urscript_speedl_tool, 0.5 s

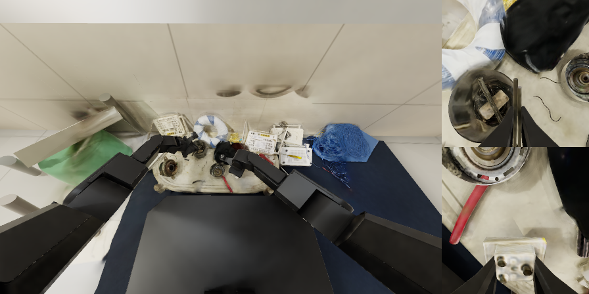R 87 660 229, 1 100 -1, 49 0 87, 33. L -141 619 353, 58 76 28, 44 0 -90, 7. Base. Camera 749, 0 86 51, 100 0 0

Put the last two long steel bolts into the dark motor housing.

speedl(in_tool([0.005, 0.005, -0.007, 0.02, 0.03, 0.04]), a=5) # right
rq_move(255) # right
speedl(in_tool([0.047, -0.063, 0.018, 0.43, 0.31, -0.43]), a=5) # left
rq_move(255) # left
set_base([0.000, 0.000, 0.000])
